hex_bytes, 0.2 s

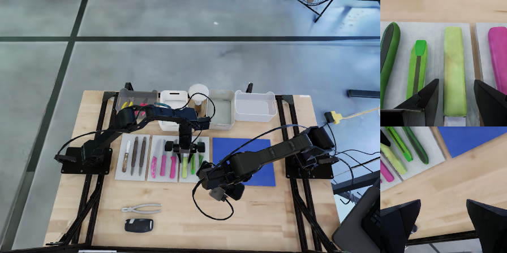R 93 889 170, -25 97 -4, 85 20 -50, 65. L -25 1000 297, -3 70 -71, -100 0 4, 33. Camera 1024, 0 90 43, 100 0 0

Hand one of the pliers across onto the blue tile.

7F87E68108347BF8A42D88DF81E75584B7FE7B97E5
